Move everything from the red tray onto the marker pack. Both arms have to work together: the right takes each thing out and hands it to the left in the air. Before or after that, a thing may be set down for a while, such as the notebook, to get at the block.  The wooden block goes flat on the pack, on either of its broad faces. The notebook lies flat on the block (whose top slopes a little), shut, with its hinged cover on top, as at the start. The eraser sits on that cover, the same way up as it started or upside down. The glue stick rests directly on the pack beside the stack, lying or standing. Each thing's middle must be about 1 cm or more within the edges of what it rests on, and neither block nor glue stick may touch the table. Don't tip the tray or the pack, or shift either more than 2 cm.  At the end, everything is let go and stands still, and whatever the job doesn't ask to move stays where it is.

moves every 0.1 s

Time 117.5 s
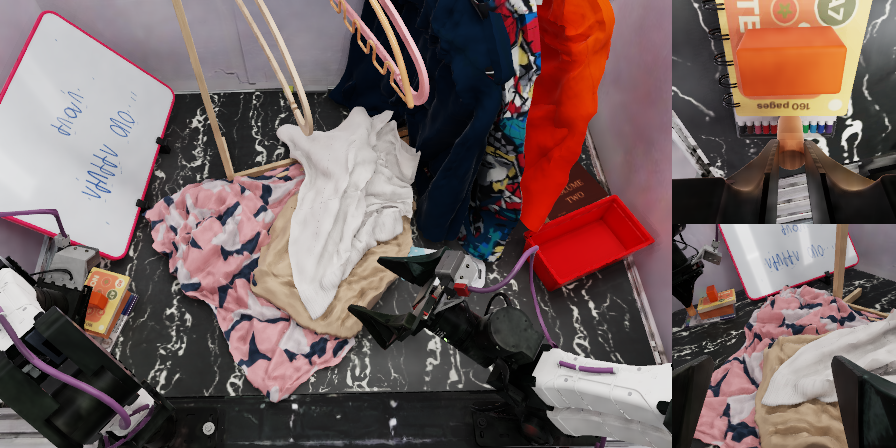C560 R515687335417478551550510586090 L394726329508596526597499474020

L498505503497501499490
L498503502
L498502502
L499501500
hold
hold
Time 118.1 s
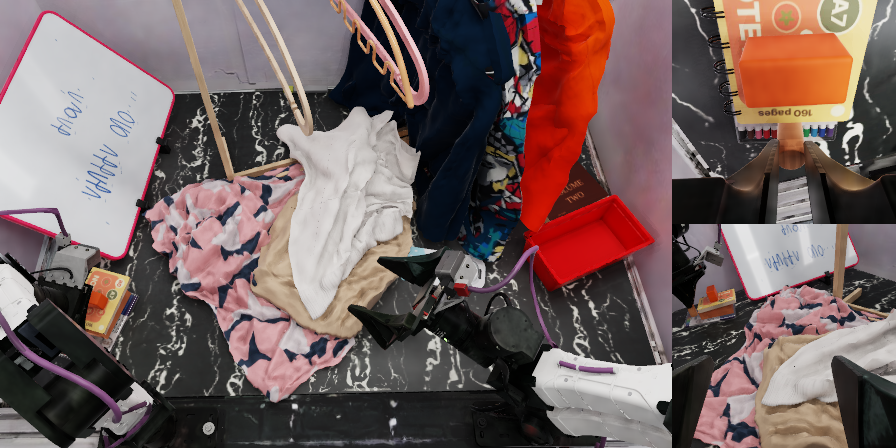C560 R515687335417478551550510586090 L394727329510596525596497473020

L499501500499500501526
L499501500499500501526
L499501499499500501522
L499501499
L499501498
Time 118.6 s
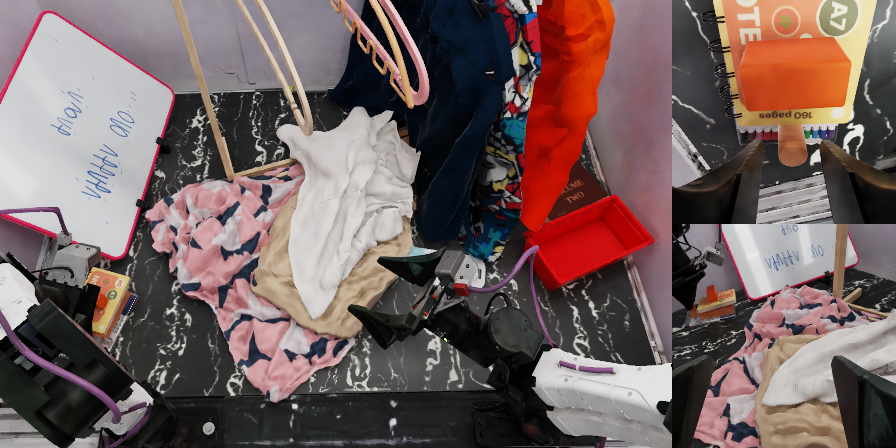C560 R515687335417478551550510586090 L394727330509596525596498472044

L499501498
L499501498
L499495499502500503500
L500489499504500506500
L500480499508500510500
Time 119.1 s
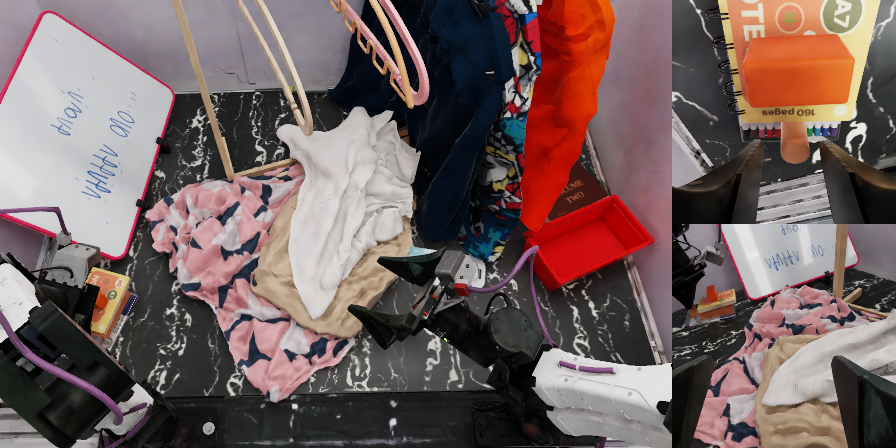C560 R515687335417478551550510586090 L393726330506596526596501473045

L500473499511499513500
L501471496513499514530
L504473493513498514530
L505478490512497513522
L505480489511497512500
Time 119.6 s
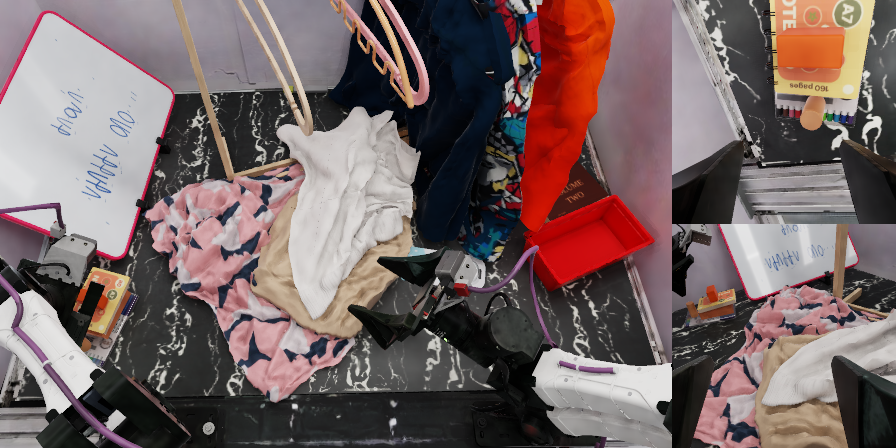C560 R515687335417478551550510586090 L392712330485589544593527476074

L503485489509497510500
L502490490507497508500
L503499492504498503500
L503505495
L503509496
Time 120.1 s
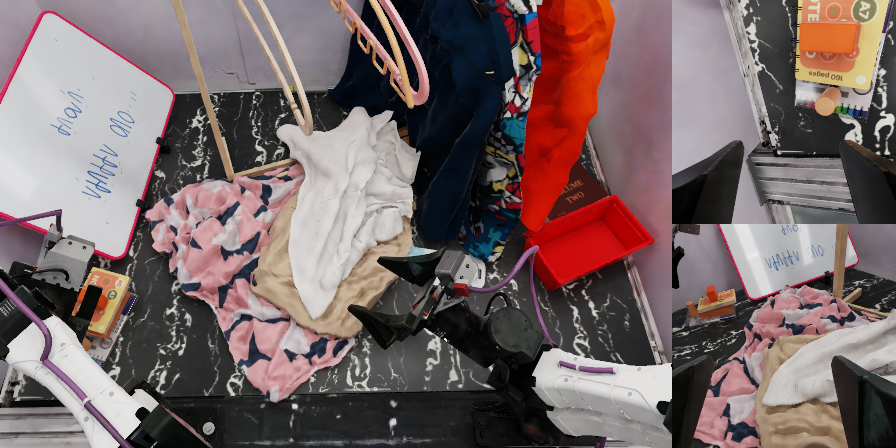C560 R515687335417478551550510586090 L392706328475582551590539482074

L504510497
L504510497
L504510497
L503508498
L502504500
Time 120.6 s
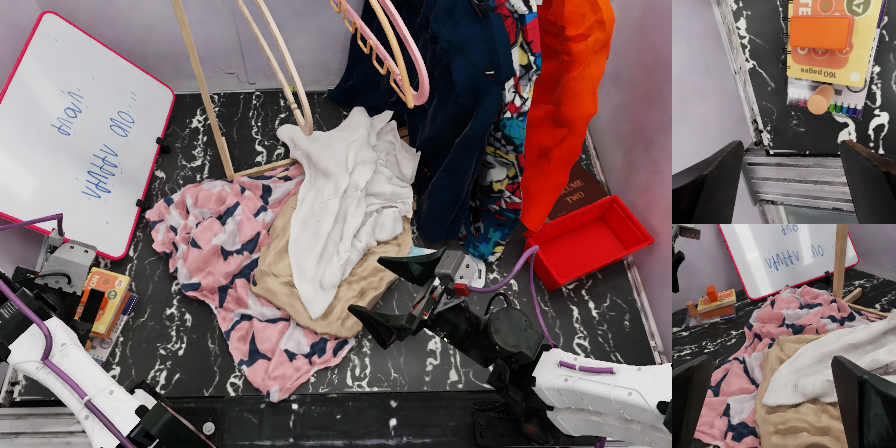C560 R515687335417478551550510586090 L392708327476584549591537482074

hold
L501499502
hold
hold
hold
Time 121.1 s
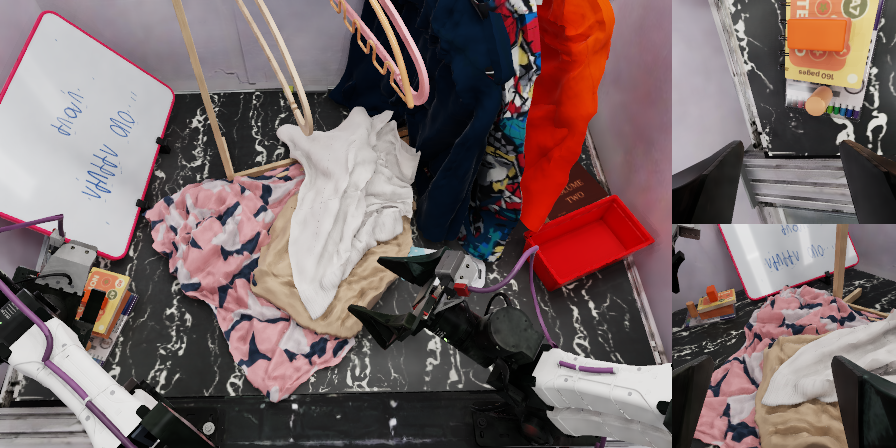C560 R515687335417478551550510586090 L393708327477583550591536482074

hold
hold
hold
hold
hold
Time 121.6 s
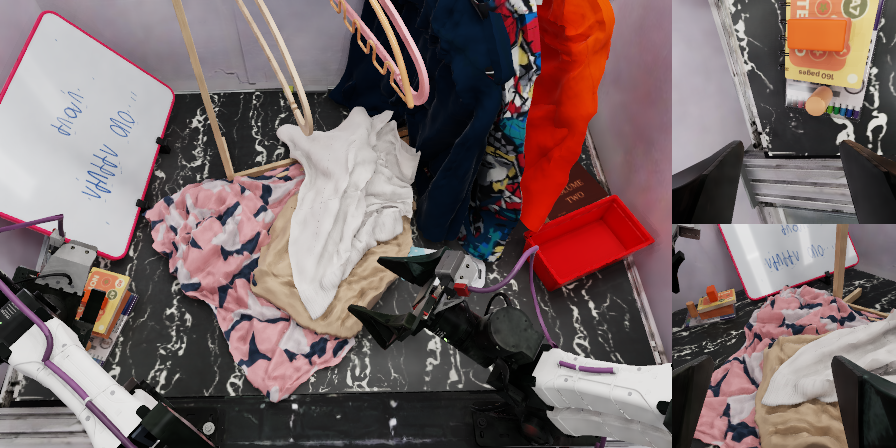C560 R515687335417478551550510586090 L393708327477583550591536482074

hold
hold
hold
hold
hold
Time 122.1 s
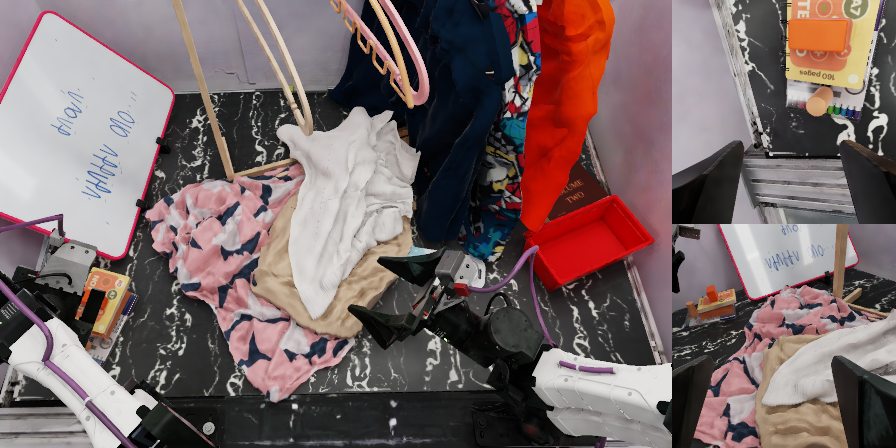C560 R515687335417478551550510586090 L393708327477583550591537482074

done
